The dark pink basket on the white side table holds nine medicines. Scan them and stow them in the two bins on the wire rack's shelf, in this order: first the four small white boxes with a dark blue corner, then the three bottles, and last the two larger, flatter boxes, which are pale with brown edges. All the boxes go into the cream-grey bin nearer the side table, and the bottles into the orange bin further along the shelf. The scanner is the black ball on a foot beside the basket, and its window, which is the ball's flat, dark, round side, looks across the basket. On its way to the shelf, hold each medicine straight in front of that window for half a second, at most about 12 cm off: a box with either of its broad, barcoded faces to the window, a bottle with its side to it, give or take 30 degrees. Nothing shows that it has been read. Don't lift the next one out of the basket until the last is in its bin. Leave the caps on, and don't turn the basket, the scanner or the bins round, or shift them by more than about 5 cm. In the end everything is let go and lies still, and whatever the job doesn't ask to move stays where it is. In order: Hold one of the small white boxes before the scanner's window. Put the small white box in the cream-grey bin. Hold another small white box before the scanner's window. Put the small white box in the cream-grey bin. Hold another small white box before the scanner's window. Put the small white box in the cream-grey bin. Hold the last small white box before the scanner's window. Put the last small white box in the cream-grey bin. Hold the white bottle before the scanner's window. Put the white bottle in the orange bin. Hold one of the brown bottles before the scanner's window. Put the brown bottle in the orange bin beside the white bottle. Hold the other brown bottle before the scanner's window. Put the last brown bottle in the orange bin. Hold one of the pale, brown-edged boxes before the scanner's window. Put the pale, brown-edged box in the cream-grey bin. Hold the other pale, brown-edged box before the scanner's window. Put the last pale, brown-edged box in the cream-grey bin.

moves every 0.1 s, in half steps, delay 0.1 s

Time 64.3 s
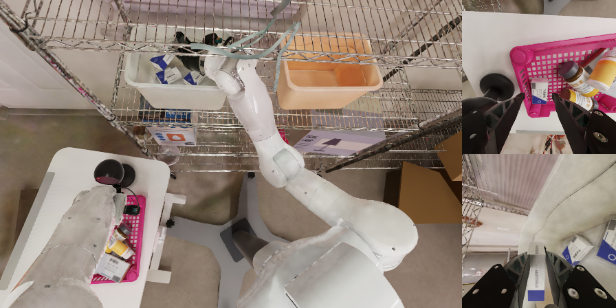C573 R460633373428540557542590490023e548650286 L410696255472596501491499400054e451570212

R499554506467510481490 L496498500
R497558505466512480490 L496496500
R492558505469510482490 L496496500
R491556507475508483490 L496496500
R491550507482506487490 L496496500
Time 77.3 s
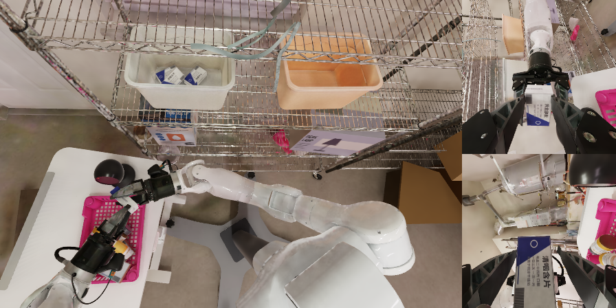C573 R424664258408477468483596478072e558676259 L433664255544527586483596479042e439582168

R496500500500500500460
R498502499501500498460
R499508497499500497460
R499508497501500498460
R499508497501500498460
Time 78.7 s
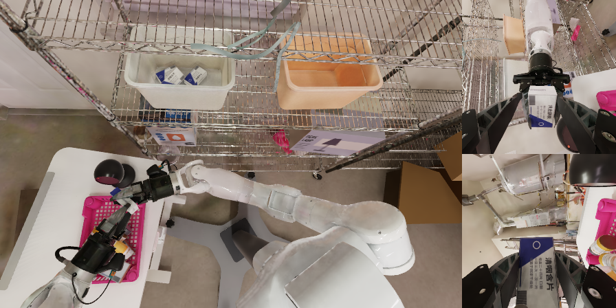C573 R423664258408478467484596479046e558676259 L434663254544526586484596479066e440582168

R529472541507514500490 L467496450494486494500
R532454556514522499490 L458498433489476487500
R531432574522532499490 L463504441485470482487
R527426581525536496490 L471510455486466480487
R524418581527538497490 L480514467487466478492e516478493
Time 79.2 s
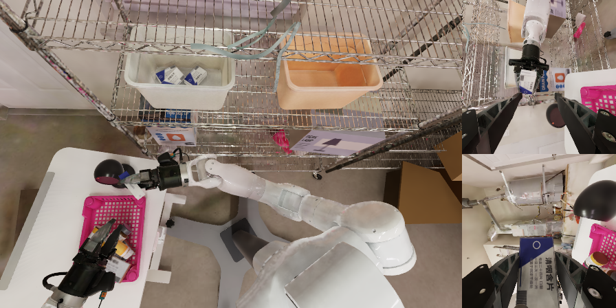C573 R430656272403485483486599494046e566679260 L426662243532527591499596472060e442577168

R521420582528538496490 L484518472485466477500e515480495
R519420578528538496490 L487516478487466478500
R518420580528538496490e485492510 L489518479487466478500
R519424578529538494490e479488511 L492520482486466476500
R519422581529538494490 L493522480486466476500
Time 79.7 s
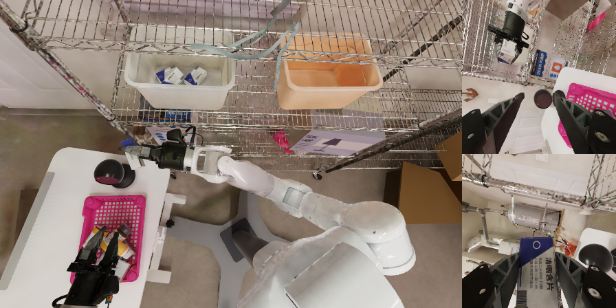C573 R434640294402492516496597523046e567677264 L422665238509532594527590467056e445571170

R522422580529536494490 L495522481488468477500
R526424583528536491490 L495522481488468477500
R532428587528536489490 L494522483489466475500
R539430588528536489490 L495522481489466475500
R550436592527536486490 L495524481489466475500
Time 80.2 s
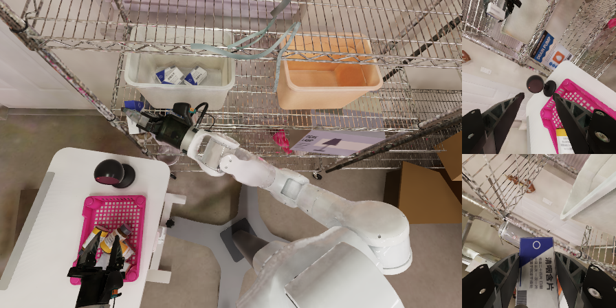C573 R442621318413494549520586547046e562671273 L419670234486541590558577474056e448566176

R558440595524534484490e493472535 L495522481491466476500
R564448592521530484490e499476530 L497520482491468476500e509488512
R567458586515526486490 L497520482492468474500e511486509
R569472587512524488490 L494516483494468475500
R570476586510524492490 L494518483494468475500
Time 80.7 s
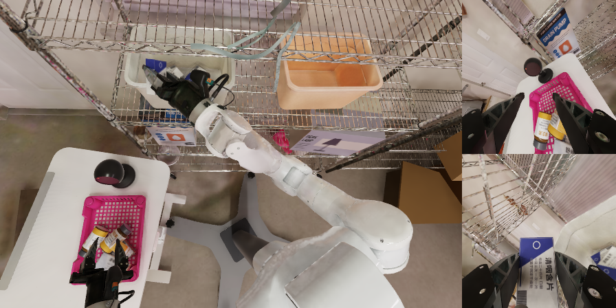C573 R457612339427496568544574551046e562665281 L418674230471551581577562489056e450563181

R565490590506524494490 L496518484492468474500
R561498594501524498490 L498516485492470474500e521480501
R553510599498526503490 L498516485489472475500e522478483
R546516599496526507490 L495510485492470474500
R539536595487524506490e479494497 L495510488492470474500
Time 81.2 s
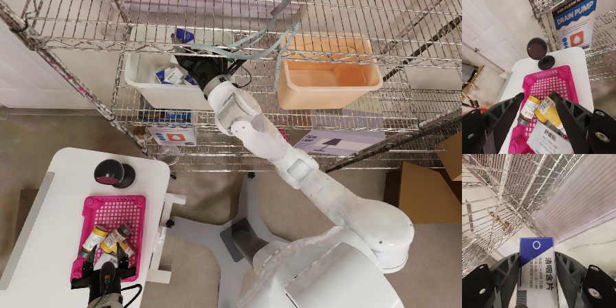C573 R472611363444496583555572542046e566662286 L416679226463564567590542509056e454559184

R536546593479524504490e468490495 L495510488492472474500
R521560566470516496490 L495508488490472473500e522482483
R516564544465510489490 L493508489490472473500
R509560517465504484490 L491504492492472474500
R505556503466500480490 L492506490490472473500
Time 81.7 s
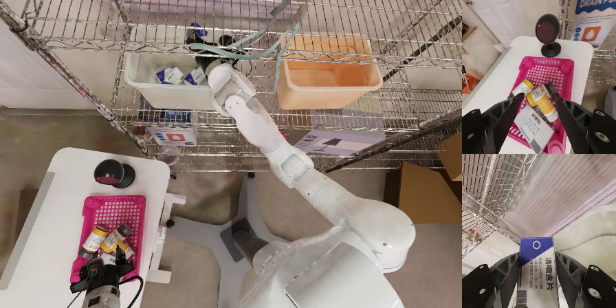C573 R479625380458518589564575515046e560658286 L416683222465579551593521532056e459555182

R500552496467496478490 L491504492490474473500
R500550493468496479490 L490504494490474473500
R498554492468494479490 L488502493489474472500
R495558492467492478490 L490502494489474472500
R495556497471494478490 L488504493489474472500
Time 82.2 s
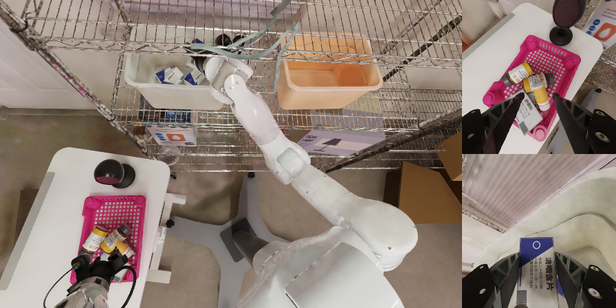C573 R479641378462552577578562496046e554651288 L415685220477591534585501553056e460554182

R491554499476494481490e468466500 L491506492490474471500
R490546501482496487490e474474496 L491504492492476474500
R491536504486498492490 L491504495492480479500
R492528509491498495490 L493504496495486485500
R488526512494498499490 L492502498496492491500
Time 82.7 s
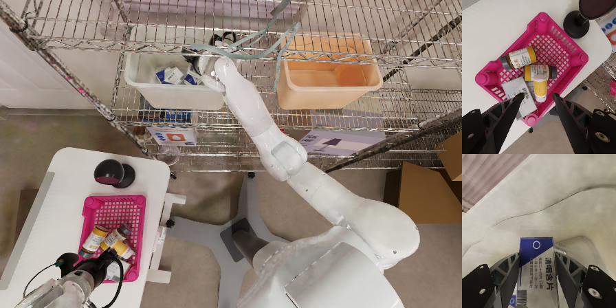C573 R478652379468569566586550490046e549644289 L415687218494597522572489569056e457556185

R489520510 L495500497499496495500
R491514511498498499490 L495498501
R494506506498498499522
R498502503500500500522
R497500501500500500519
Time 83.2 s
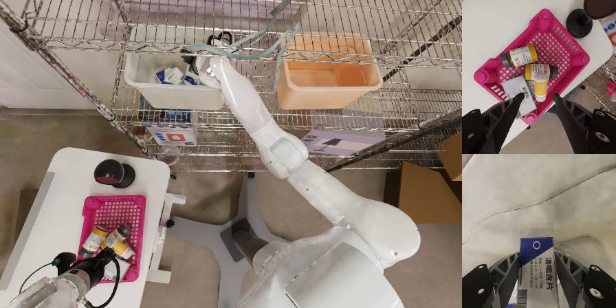C573 R476656381469571563587548489063e548641290 L414687218496598521570488571056e456557186

hold
hold
R497496498
R497498498
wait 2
R500492496 L502514504
R503486490501500503500 L504528509498500499500
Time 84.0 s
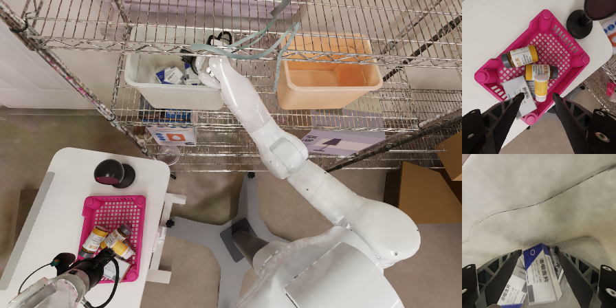C573 R476656381469571564587548489066e548642290 L414688218496598521569487571056e455559186

R505464487508500510500 L504550516496500500500
R508446486514500515500 L504562521
R508432498521502524500 L506560517498502499500
R505428508525504529500 L501550514
R502434513528504531500 L497538512
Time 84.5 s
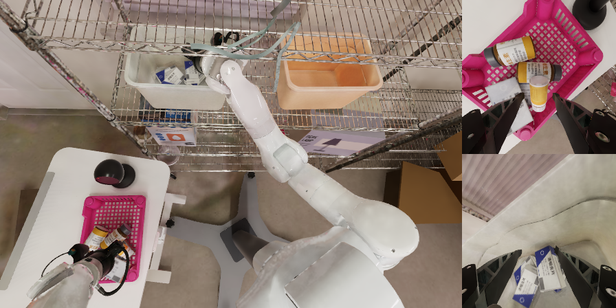C573 R478645380461558571580560495066e551648289 L415700221497598519569488571056e448565189

R498438515529502529500 L499532509
R496446514529502529500e514532485 L498526508
R494444515529502529500e510528483 L498524508
R490448508528502528500 L498518508
R490444506529502529500 L499514506
